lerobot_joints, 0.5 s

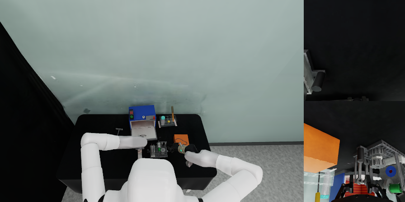R joints 86 61 -115 -108 -97 -21 8, 453 -144 89, 48 44 -75, -69 72 -2, 26. L joints -93 23 124 -90 27 3 -54, 487 106 44, 42 7 -90, -15 99 0, 22. Camera -103 12 1194, 69 0 -73, 3 -100 2
{"right_j1.pos": 85.9, "right_j2.pos": 60.9, "right_j3.pos": -115.3, "right_j4.pos": -108.0, "right_j5.pos": -97.2, "right_j6.pos": -21.1, "right_j7.pos": 8.1, "right_grip.pos": 37, "left_j1.pos": -92.7, "left_j2.pos": 23.2, "left_j3.pos": 124.0, "left_j4.pos": -90.4, "left_j5.pos": 27.2, "left_j6.pos": 3.3, "left_j7.pos": -54.0, "left_grip.pos": 31}

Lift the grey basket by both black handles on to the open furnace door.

{"right_j1.pos": 82.7, "right_j2.pos": 62.1, "right_j3.pos": -117.4, "right_j4.pos": -106.9, "right_j5.pos": -100.7, "right_j6.pos": -17.4, "right_j7.pos": 6.3, "right_grip.pos": 36, "left_j1.pos": -90.6, "left_j2.pos": 22.1, "left_j3.pos": 124.6, "left_j4.pos": -88.4, "left_j5.pos": 28.0, "left_j6.pos": 4.0, "left_j7.pos": -52.9, "left_grip.pos": 49}
